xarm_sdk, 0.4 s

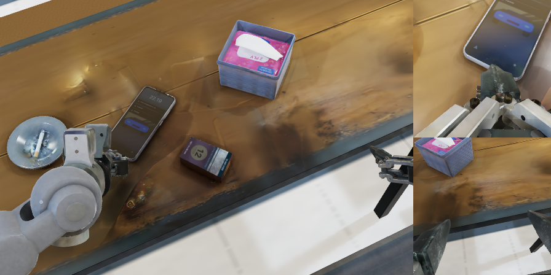R 548 -275 166, 74 27 -61, 34 -94 0, 85. L 602 222 32, 68 1 -73, 0 -100 -1, 0. Camera 131 -10 868, 52 5 -85, 3 -100 -5
right.set_servo_cartesian([548.0, -274.8, 165.6, -179.6, -52.4, 19.7])
right.set_gripper_position(820)
left.set_servo_cartesian([602.2, 221.8, 31.8, -179.2, -43.0, -0.4])
left.set_gripper_position(0)

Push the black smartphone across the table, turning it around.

right.set_servo_cartesian([548.1, -274.7, 165.7, -179.5, -52.4, 19.7])
right.set_gripper_position(825)
left.set_servo_cartesian([615.3, 175.0, 37.7, -179.6, -45.4, 1.2])
